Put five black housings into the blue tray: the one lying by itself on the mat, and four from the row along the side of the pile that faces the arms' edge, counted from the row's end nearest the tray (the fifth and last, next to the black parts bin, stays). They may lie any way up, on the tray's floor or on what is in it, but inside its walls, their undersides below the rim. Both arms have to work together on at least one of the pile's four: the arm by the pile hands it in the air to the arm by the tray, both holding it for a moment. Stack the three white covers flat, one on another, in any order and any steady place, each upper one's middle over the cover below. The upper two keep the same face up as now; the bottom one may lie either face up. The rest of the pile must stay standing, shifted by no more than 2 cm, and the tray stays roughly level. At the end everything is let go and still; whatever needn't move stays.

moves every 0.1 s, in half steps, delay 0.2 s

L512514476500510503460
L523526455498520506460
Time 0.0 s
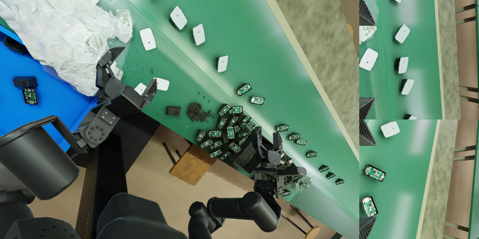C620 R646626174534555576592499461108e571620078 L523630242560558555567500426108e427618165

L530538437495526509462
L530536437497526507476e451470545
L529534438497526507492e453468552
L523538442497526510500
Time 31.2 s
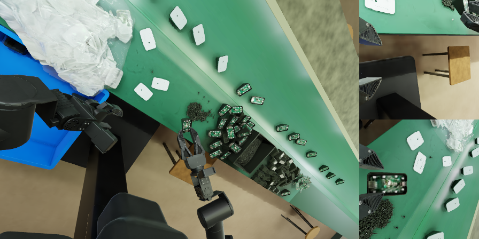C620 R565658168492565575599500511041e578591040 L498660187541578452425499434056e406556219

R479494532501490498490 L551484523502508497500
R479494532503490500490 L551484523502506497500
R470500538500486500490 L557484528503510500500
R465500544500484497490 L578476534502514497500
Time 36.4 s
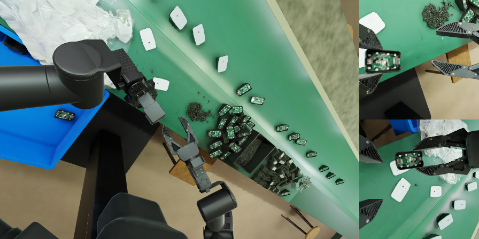C620 R550652181478567571595499530062e582605057 L525657201533578447415501448041e422582224

R517502463499514502500 L449506474499492502490
R516506461499514502500 L451504471499492502490
R524502458500518500500 L445504466498488499490
R528508448499520502500 L429510461497488500490
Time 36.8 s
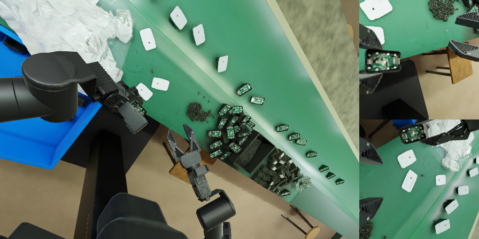C620 R556651174487566574598499519057e577598046 L515659196538578450419501441041e413572222

R517508463499512502500e493458464 L447510468496494502490
R518510461498512499500e493456467 L448508469496492502490
R527508457498518499500 L442506467498488499490
R530512447497520500500 L424508460496488502490
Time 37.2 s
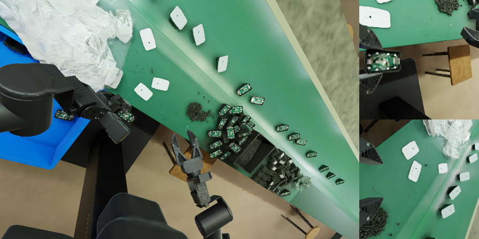C620 R561651167495565576600498508057e574590038 L504660191542577453424502435041e408560220

R520508462499514502500 L445506469496492502490
R518510461499514502500 L447506473498494503490
R528510456500518500500 L440504470500492503490
R531512448497520500500 L425506466499490504490
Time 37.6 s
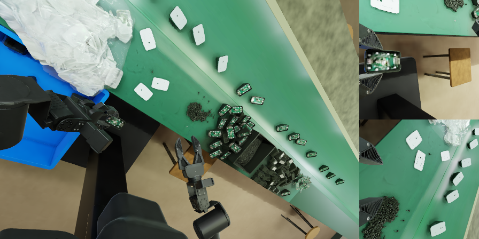C620 R566652160504565576600498496057e569582032 L493661186546577455429502430041e406549219

R521512461497516500500 L446504472498494503490
R520510462499516502500 L445504476499494504490
R527508457499518502500e477462481 L438502478500492503490e513462506
R531510448499520502500e474458482 L424504470501492506490e515460507
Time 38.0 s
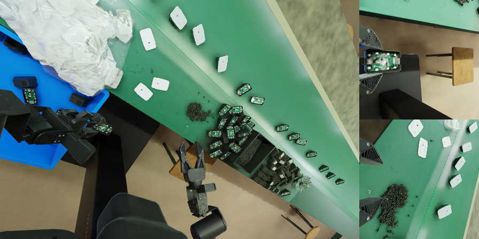C620 R571653153513564576599498484057e564575027 L482662182547578459433501426041e406540218

R520510462499514502500 L445504476499496504490
R521512461497514500500 L443502478499494504490
R528506458500518500500 L437502483502492504490
R533510449500522500500 L422504476501492506490
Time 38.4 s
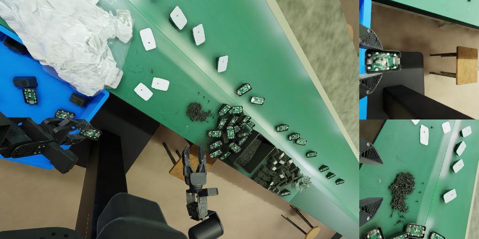C620 R576653146521564574596499473057e558569024 L470662178548579462436501423041e408535219

R521510461498516499500 L444502481500494503490
R521510461498514499500 L444506481499494504490
R528506458500518500500 L438508481502492504490
R533510449499520502500 L423510477501492506490
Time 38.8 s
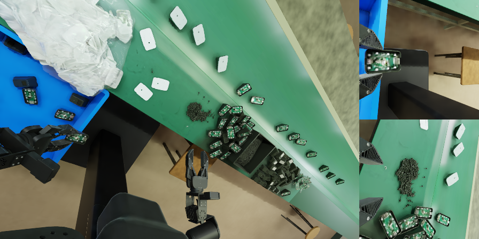C620 R582654138531563572592498462057e552565022 L458663175548581465440501420041e408532219

R522508463499514502500 L444506481499494504490
R520508462499516502500 L451522484499494504490
R527506457500520500500 L450536483500494503490
R533510449500522500500 L439544480500494503490
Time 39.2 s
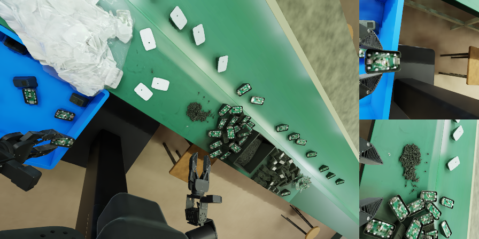C620 R587655131539563568587499451057e546562022 L447666173547583469444501417041e408534218

R522508463500514500500 L457528483
R520510465500514500500 L472538488
R527512460500518500500 L478558490
R532516451499522502500 L476570488
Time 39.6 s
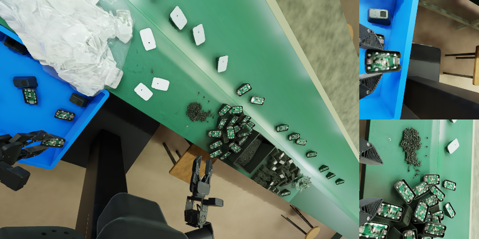C620 R592656124547562563581499441057e541561022 L437674170546583470445501416041e405542217

R523510465499514502500 L483546492
R525514466500514500500 L494548495
R528518461500518500500e465516508 L498558496
R526522462500520500500e461518510 L502560497
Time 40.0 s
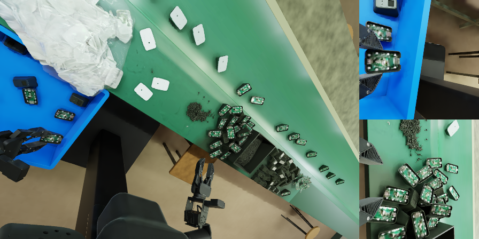C620 R597658116553562557574499432057e536561022 L433685169546584470445500416042e403553215

R521514473501516498500 L503544502
R517518478500512500500 L504536501
R515520481502512501500 L504532501
R514520483502510501500 L504526501
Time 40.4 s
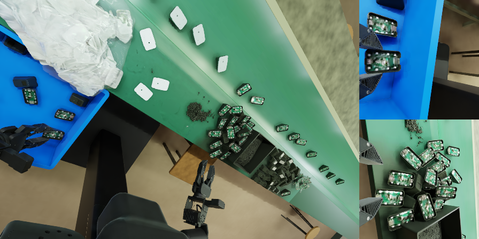C620 R602662110560562551566499424057e531564024 L433695169546583470445500416042e402562213

R508516486500510500500 L504520501
R509514489500508500500 L503518500
R506512492 L504516498
R506510492500506500500 L504514501
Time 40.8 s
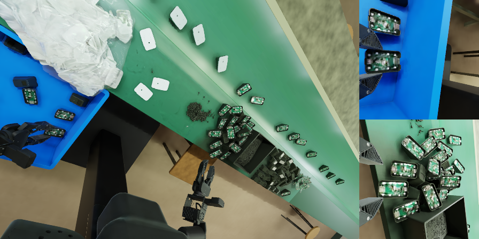C620 R604665107563562547561499420057e529567025 L433699169546583470446500416042e402566211

R505510491500506500500 L506514499
R505512491502506501500 L506514499
R503508493e511504499 L506508499
Re512500497 L504502501
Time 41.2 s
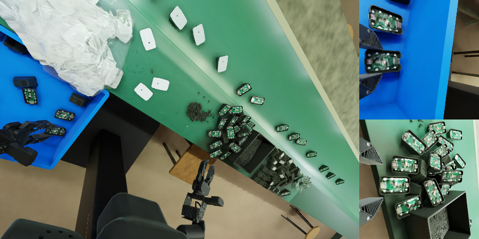C620 R606667106565561545558499418057e529569025 L433702168546583470446500416042e402568211

hold
R498504499
R498504499
hold
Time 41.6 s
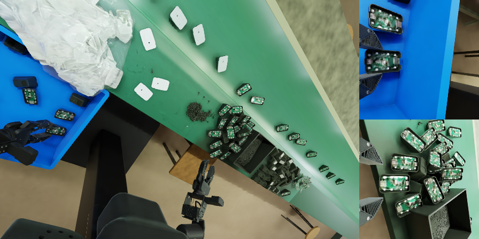C620 R606667106565561545557500418057e530569025 L433703169546583470446500416042e402569210

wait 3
R513514510 L500500500500500500516
R526528518 L500500500500500500516
R536530526 L500500500500500500514
R536526529 L500500500500500500507
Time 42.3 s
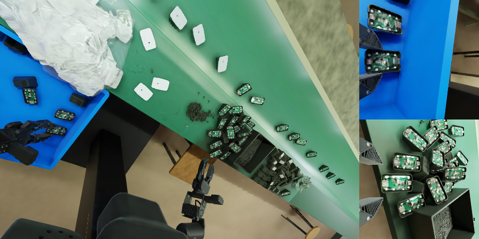C620 R608670107564562545557500418057e531572026 L434703169547583470446500416050e402569210

R528520522 L500494500
R522514517 L500488500
R511506509501502498460 L499482502
R505500507501502498460 L496478502
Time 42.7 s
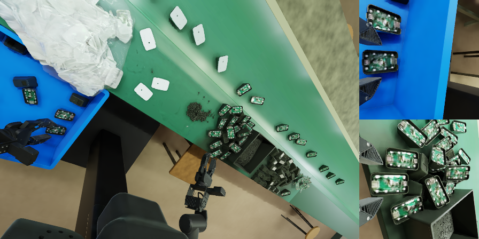C620 R613675110565562545557500418057e535579028 L435701168547583470446500416056e402568211

R500498503500500500460 L496474499
R502498501500500500460 L494474498
R500488500500500500460 L495458496
R500476500500500500460 L495442496
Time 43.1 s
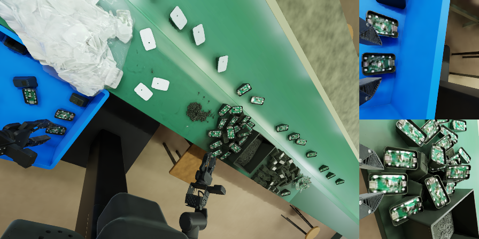C620 R613675111565562544556500417041e535580028 L435697169547583470446501416056e402563213

R497462498 L494422498
R495454496 L494412495
R494446495 L494408495
R494440495 L495408493
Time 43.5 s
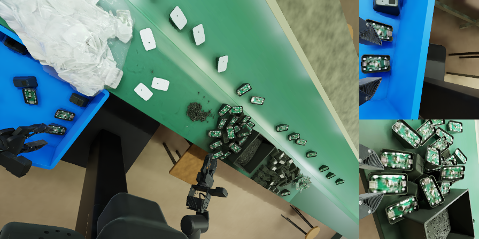C620 R613669111565562544556500417041e534576027 L435683169547583470446501416056e403551215

R495460496e484470495 L495444496
R500484497e487490500 L495480496
R501498498 L498498496
R502496501 L497498498
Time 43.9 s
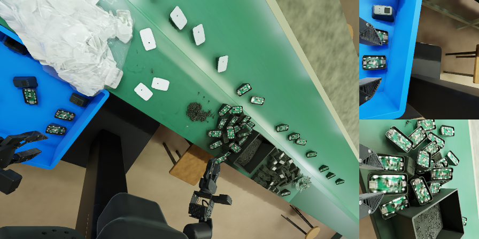C620 R612662110565562544556500417041e533570025 L434671169547583470446501416056e405540218

L497498498
L497498498
hold
hold
hold
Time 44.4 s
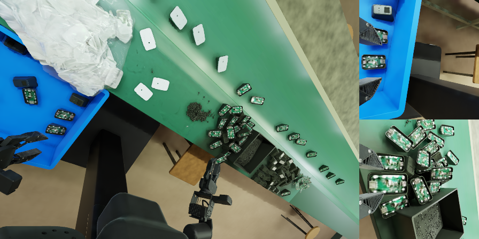C620 R612662110565562544556500417041e532570025 L434671169547583470446500416056e406540218

hold
R483492522500496500490 L526496506500502500500
R464482545500492500490 L551492513498504499500
R470486538502494501490 L547494515
R469492539500486500490 L549494519501506496500
R460492547497476500490 L559492519500508497500
R459490552499474502490 L568490524499506494500
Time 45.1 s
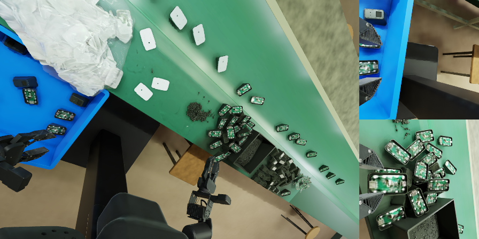C620 R607659117563561548561499421041e534570025 L442670170546582467443499418056e406538218

R460492550499476502490e521500496 L569490522498506496500
R456496552499474502490e521506499 L571490523500508497500
R456494555502474501490 L572490525501508496500
R458496556500474500490 L574490523499506494500
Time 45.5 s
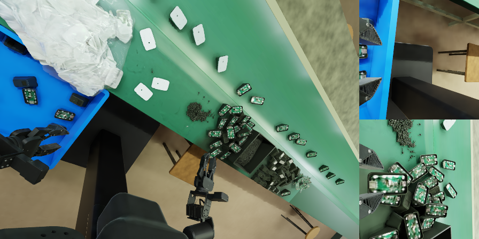C620 R598658127552563558575499434041e539570024 L455668173546581464439499421056e407537219

R455500556499474502490 L575488524499506494500
R458498556500474500490 L575488521499508494500
R458496556500474500490 L574488523499508494500
R455498556500474500490 L577488523499508494500
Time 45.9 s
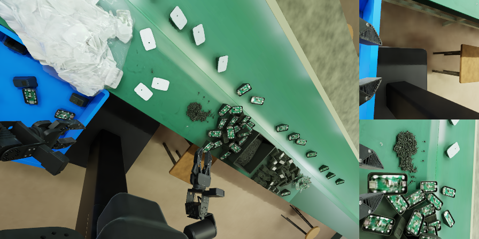C620 R590658137541564565586498448041e546573024 L468666177546580460435499424056e407538219

R458496556500474500490 L574488523499506494500
R456498555500474500490 L575486524499506494500
R457496558502472501490 L574486526499508494500
R458496556502474501490 L574484526499508494500
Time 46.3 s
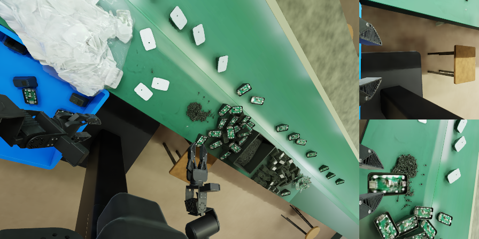C620 R581658147528565571593498465041e555578026 L481664181545578457432499427056e406543219

R461496556500476500490 L573484527501508496500
R455496559500474500490 L574482529501512498500
R458494559500474500490 L572482529503512500500
R459494557500474500490 L575480534502512497500
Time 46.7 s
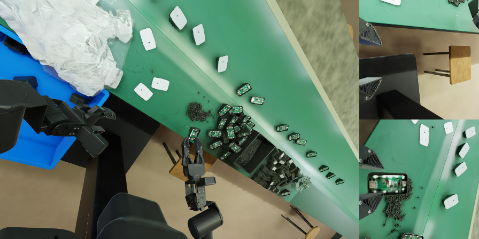C620 R572658157514566574598498482041e563585031 L494661185542577452427498432056e407552220

R457494560502472501490 L575478531502512497500
R459494557502474501490 L572480535504512498500
R461496556501474498490 L571480533501512498500
R458498556500474500490 L574480539501512498500
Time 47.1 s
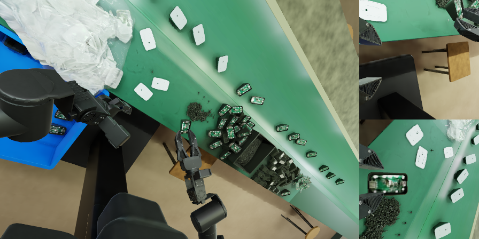C620 R563658168500567575600499501041e571594040 L507658190537578449420498439056e409565220

R462498554500474500490 L571480536504510498500
R462496557501476498490 L572478535502510497500e550582502
R462496557501476498490 L569478535501512498500e559578503
R462496554500476500490 L566480532501510498500
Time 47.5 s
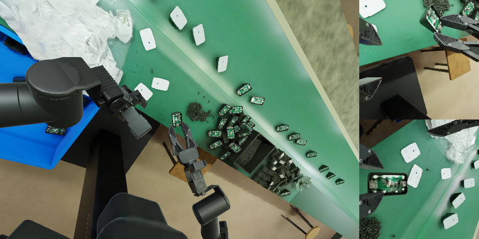C620 R554659177486567573598500519041e577602051 L519655195531578447415498447056e417580221

R481496536501486498490 L544486522
R483496530501488498490 L534490515500504500500
R480502525500486500490 L530492517499506502500
R483500527500488500490 L533490516
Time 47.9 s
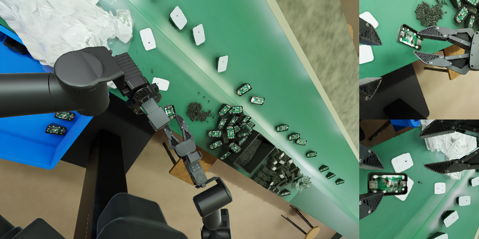C620 R548658185477568570595500531041e581608061 L529652200528579445412498452056e426589223

R488500521498492499490 L527492514500504500500
R489498520500492500490 L521492509
R492498517501494498490 L518494507500504500500
R494500513501496498490 L515496507
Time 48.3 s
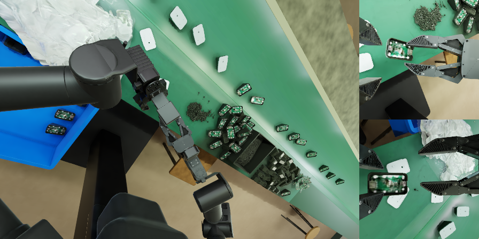C620 R545658189472568568592501538041e583610067 L534650202527579444411498455056e432592224

R491502511500494500490 L516496505500504500500
R493502512 L513494506
R493500512500496500490 L513494506
R495500506 L509496505
